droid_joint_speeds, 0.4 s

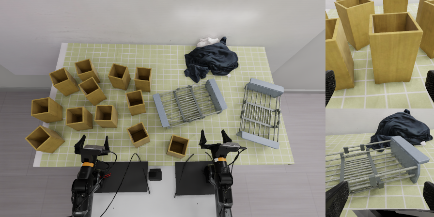R joints -1 -4 4 3 16 2, 182 -294 129, 97 0 -23, -1 -100 -7, 100. L joints 0 0 0 -6 23 7, 173 283 129, 94 -4 -34, -7 -100 -7, 100. Camera 3 0 982, 35 -5 -94, -4 -100 4

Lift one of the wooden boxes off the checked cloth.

[0.00, 0.00, 0.00, 0.00, 0.00, 0.00, 0.00, 0.03, 0.23, -0.38, -0.07, 0.17, 0.08, 0.57]
